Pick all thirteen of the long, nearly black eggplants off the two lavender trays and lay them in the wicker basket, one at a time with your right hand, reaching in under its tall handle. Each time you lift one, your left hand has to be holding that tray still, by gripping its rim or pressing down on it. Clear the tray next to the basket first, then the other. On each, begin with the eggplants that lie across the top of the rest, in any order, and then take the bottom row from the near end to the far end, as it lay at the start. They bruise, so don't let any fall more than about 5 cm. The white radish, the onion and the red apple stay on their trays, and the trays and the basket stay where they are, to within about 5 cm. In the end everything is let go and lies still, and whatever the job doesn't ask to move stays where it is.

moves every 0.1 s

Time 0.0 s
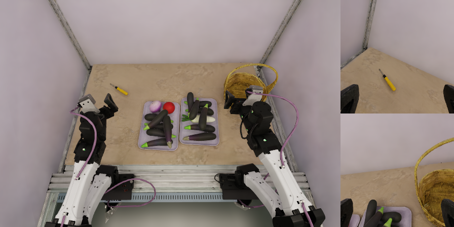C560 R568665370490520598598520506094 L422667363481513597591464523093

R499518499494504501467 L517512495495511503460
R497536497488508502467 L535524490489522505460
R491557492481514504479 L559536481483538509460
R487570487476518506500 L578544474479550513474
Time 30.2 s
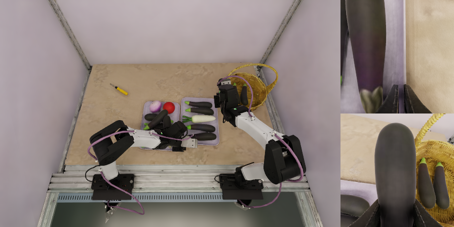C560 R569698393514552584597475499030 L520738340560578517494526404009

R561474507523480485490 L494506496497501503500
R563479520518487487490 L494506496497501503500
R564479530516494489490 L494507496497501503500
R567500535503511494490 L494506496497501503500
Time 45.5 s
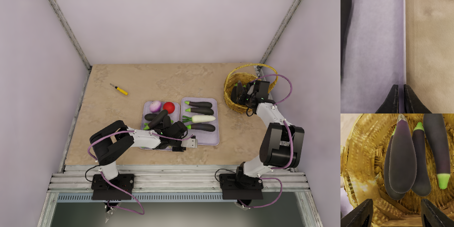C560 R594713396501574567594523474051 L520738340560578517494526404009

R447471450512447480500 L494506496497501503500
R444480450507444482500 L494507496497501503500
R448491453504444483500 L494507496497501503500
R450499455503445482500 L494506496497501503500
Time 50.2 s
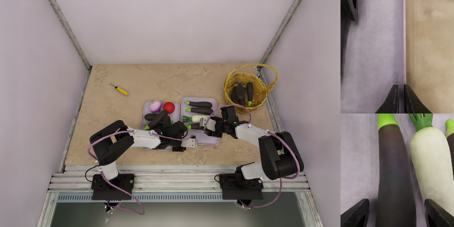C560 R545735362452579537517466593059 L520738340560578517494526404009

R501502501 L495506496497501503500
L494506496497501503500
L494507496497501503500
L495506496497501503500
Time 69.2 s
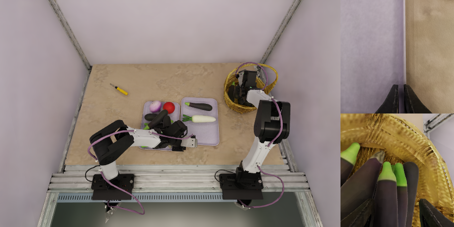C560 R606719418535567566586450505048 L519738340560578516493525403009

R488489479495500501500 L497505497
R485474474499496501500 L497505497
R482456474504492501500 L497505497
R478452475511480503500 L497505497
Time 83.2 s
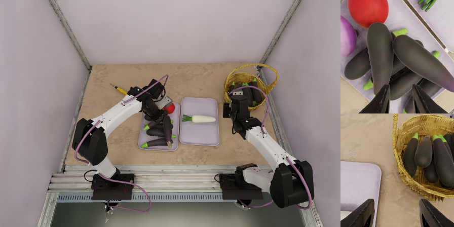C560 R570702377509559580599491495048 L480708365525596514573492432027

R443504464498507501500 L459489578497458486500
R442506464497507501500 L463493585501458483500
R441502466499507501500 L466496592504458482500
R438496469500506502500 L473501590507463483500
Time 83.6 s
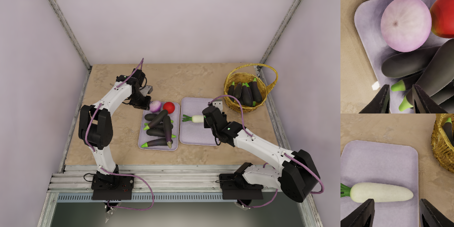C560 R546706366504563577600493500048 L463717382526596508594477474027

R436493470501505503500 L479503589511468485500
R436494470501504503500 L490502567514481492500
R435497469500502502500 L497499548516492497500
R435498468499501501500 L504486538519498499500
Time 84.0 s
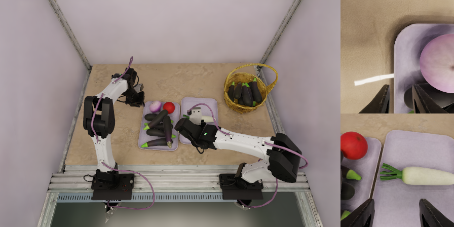C560 R520707355497565576600498505048 L456727391528596506596472496027

R434498468498500501500 L505479536520500499500
R436498472499499501500 L507477534519500499500
R439500476499498502500 L507477533519500499500
R461505488500498499500 L507477533519500499500
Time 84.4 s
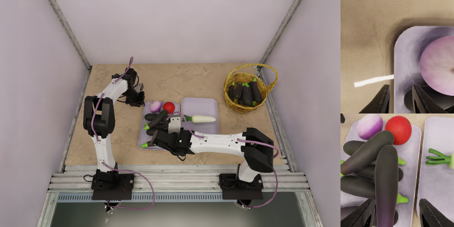C560 R499709347491568573600503509048 L456727392528596507596472496027

R479509498501498496500 L507477533519500499500
R495505502502499495500 L506477531518500499500
R498499502502499497500 L504478528516500500500
R499495502503499497500 L503479524514500500500
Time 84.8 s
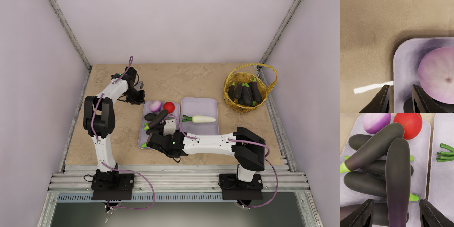C560 R494713346491569572599503510048 L457726396528595514596472495027

R500494502503499497500 L503481519512500500500
R501494501502499497500 L502484515509500499500
R502495501502500496500 L502490510506500499500
R502495502502500496500 L501497506
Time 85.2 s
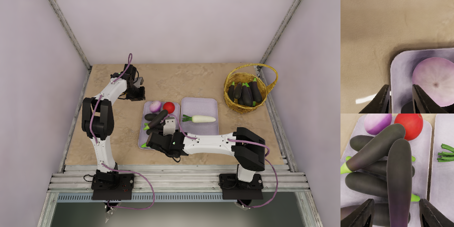C560 R494712346490568572599503510048 L457722400529593523596472492027

R502495502502500496500 L500500503
R502496501502500497500
R503499500501500497500
R502500500 L500503499
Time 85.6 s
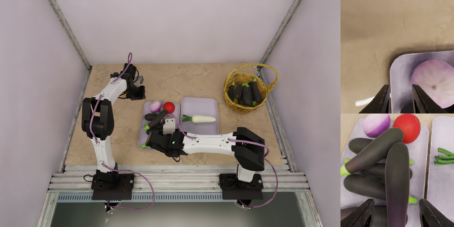C560 R494711347492568573599501510048 L458721401529593524596472492027

L500504498
L500504498
L499504498
L499504498
L500504498
L501504498
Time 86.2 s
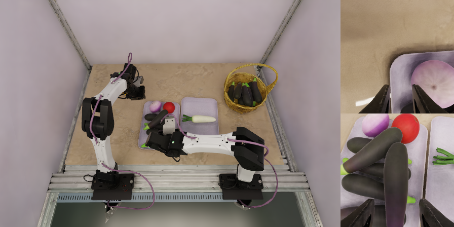C560 R494711347493568573599499510048 L458721401529593524596472491027

R495503505507501504516 L499517496497500502500
R492507511514502507516 L498531494495500503500
R489518517516501508511 L497545493493500504500
R490531521514500507500 L498558492492499504500
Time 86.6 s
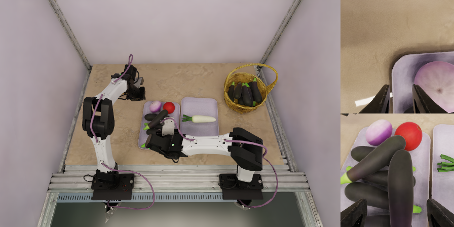C560 R493712349491561579600502510064 L457723401528593523596473492027

R493534520508499504500 L499556491492500503500
R496532519503499502500 L500547492494500502500
R503523517500501500500 L500533495497500502500
R509519514499502499500 L501526497
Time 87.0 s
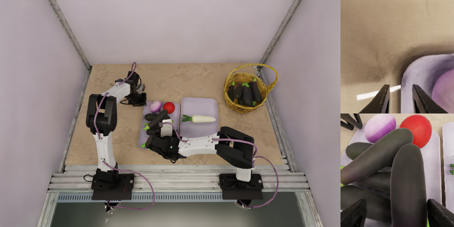C560 R490722353490556582599501511064 L457736399526595517596474493027

R510515508 L500523495498500501500
R508512504 L499523492496500501500
R507511502 L498520492496500501500
R507511502 L499518492496500501500
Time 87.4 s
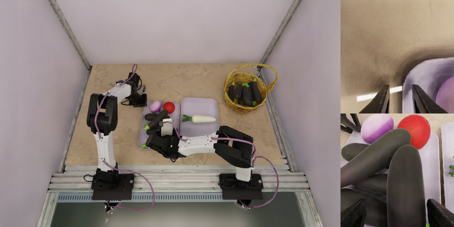C560 R491723354491556582599501511064 L457739399526595517596475493027

R507511502 L499515492496500501500
R508511501 L499515492496500501500
R507510501 L498515492496500501500
R503506500 L498515492496500501500
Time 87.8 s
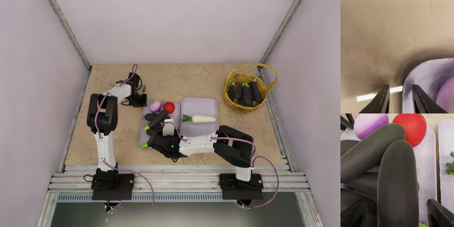C560 R493725355492557582600500510064 L457739399526595517596475493027

R499503500 L498514492496500501500
R498501499 L498514492496500501500
L499514492496500501500
L499514492496500501500
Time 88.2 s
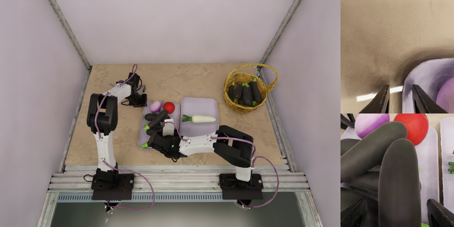C560 R492726355491557581599501510064 L457739399526595517596475493027

L498514492496500501500
L498514492496500501500
L499514492496500501500
L498514492496500501500
L498514492496500501500
L499514492496500501500
R500500500500500499460 L500514492496499501479
R500500500500500499460 L501513492496499501479
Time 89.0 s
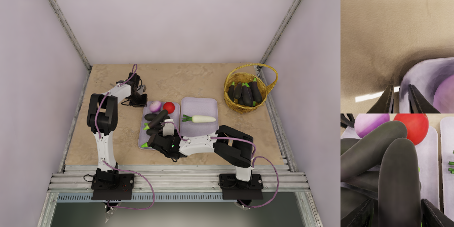C560 R492726355491558581599501510050 L458739399528594517596473493019

R500499500500500499460 L500514492496499502488
R500500500500500499463 L495515491496499504495
R510490499499500496464 L495515492496499504495
R520480499498499492464 L495515491496499504495
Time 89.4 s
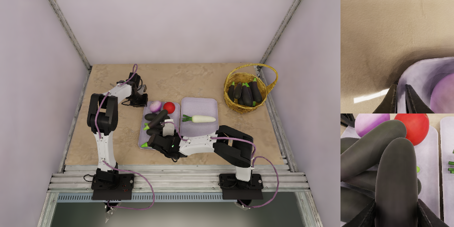C560 R493726355492558581599499510037 L459738399529594517596472493012

R535468506500498493490 L495515491496499504490
R546456515503496497490 L495515491496499504490
R559453523505496499490 L495514492496499504490
R562456527506495500490 L495514491496499504490
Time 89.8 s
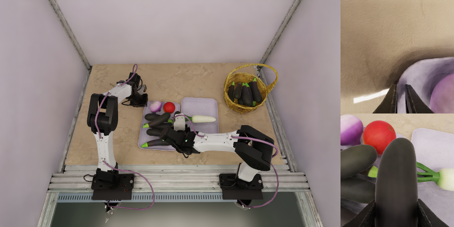C560 R510717359496558581599492511037 L459738399529594517596472493012

R561463528506494498490 L495514492496499504490
R561468527505492497490 L495514491496499504490
R560469526505491496490 L495514491496499504490
R558469526505490497490 L495514491496499504490
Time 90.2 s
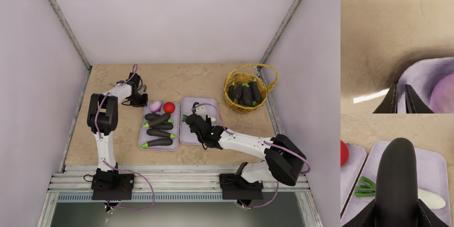C560 R535710367499557582599487510037 L459738399529594517596471493012

R555467528506489497490 L495514491496499504490
R553466529507488497490 L495514491496499504490
R552468534507488497490 L495514491496499504490
R551469538507488498490 L495514491496499504490
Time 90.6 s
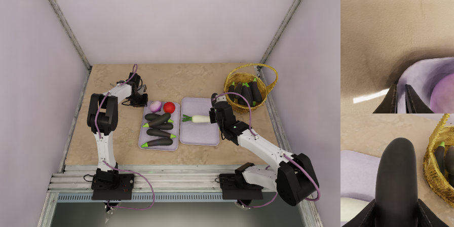C560 R559704377502556583598482510037 L460738399530594517596471493012

R553471541508489498490 L494514491496499504490
R553469544509490498490 L494514491496499504490
R554467552511493499490 L494514491496499504490
R555466558512495499490 L495514491496500505490
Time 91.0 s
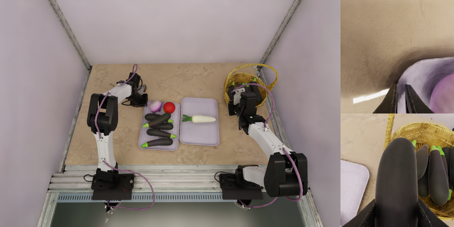C560 R580705385505559581598480508037 L460738399530594517596471493012

R556474563511499499490 L494514491496500505490
R556482566510502499490 L494514491496499505490
R552491566508504499490 L494514491496499505490
R549496565507506500490 L494514492496500504490
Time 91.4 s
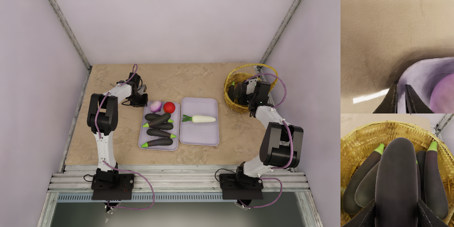C560 R600709401512561578598480501037 L460738399530594517596471493012

R539498558506505500490 L494514491496500504490
R531498552506504500490 L495514492496500504490
R519494544507502500490 L494514491496500504490
R511491539508501500490 L494514491496500504490
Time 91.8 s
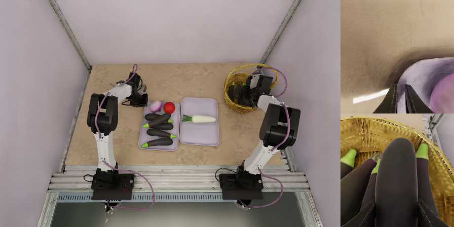C560 R612717414516565574598481496037 L460738399530594518596471493012

R504493527507500500490 L494514491496500504490
R499496517506499501490 L494514491496500505490
R497494511506499501490 L494514492496500505490
R497493509505499501490 L494514491496500505490
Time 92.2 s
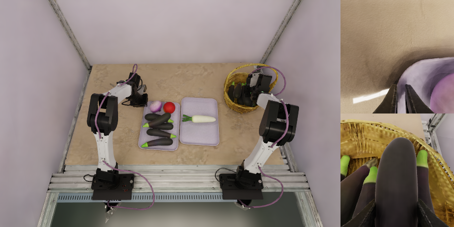C560 R613719418517564575598480495037 L460738399530594518595471493012

R497493508505499501490 L494514491496500504490
R497492508505499501490 L494514492496500504490
R497492508504499501490 L494514491496500505490
R497492507504499501490 L495514491496500505490
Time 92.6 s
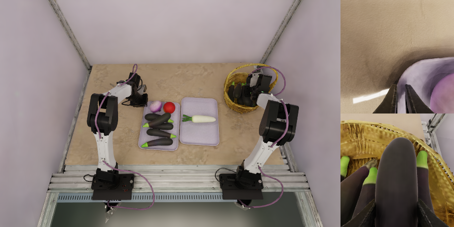C560 R613719419517563575598480495037 L460738399530594518595471493012

R497492507504499501490 L494514492496500505490
R498493506504499501490 L494514491496500505490
R498493506504499501490 L494514491496500504490
R499493504503500501490 L494514491496500504490
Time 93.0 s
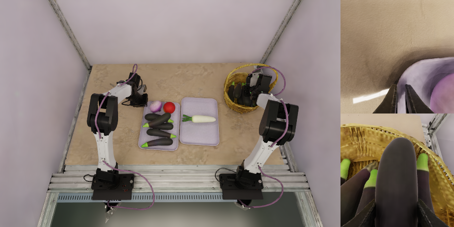C560 R613719420516562577598481495037 L460738399530594518595471493012

R500494503 L494514491496500505490
R500495502 L494514491496500505490
R501495502 L494514491496500505490
R501496502 L494514491496500504490
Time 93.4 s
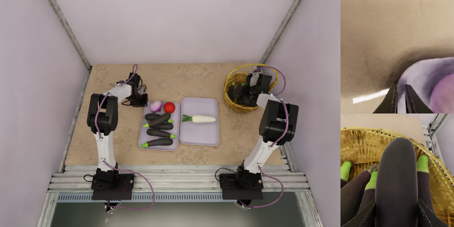C560 R613719420516562577598481495037 L460738399530594518595471493012

R501496501 L494514491496500505490
R501496501 L494514491496500505490
R500496501 L494514491496500505490
R500496501 L494514492496500504490
R501496501 L494514491496500504490
R501496501 L494514491496500505490
R501496501 L494514491496500505490
R501497501 L494514491496500505490
L494514491496500505490
L494514491496500505490
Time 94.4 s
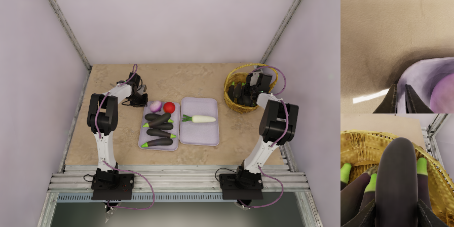C560 R613718420516561578598481495037 L460738399530594518595471493012

L494514491496500505490
L494514492496500505490
R500500499500500500516 L494514491496500505490
R500500499500500500516 L494514491496500505490
R500500499500500500515 L494514491496500504490
L494514492496500505490
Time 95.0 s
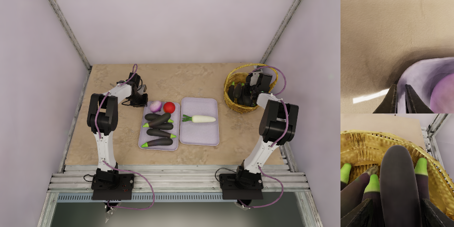C560 R613718420516561578598481495051 L460738399530594518595471493012

L494514491496500505490
L494514492496500505490
R496494489498499500500 L494514491496500505490
R493489478496499500500 L494514491496500505490
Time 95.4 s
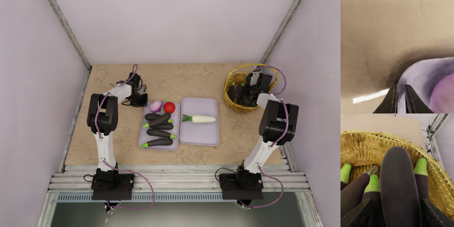C560 R613717420516561578598481495051 L460738399530594518595471493012

R486473469500494499500 L494514491496500505490
R481464463504489497500 L494514491496500504490
R464470455509476495500 L494514491496500505490
R448479452512464493500 L494514491496500505490
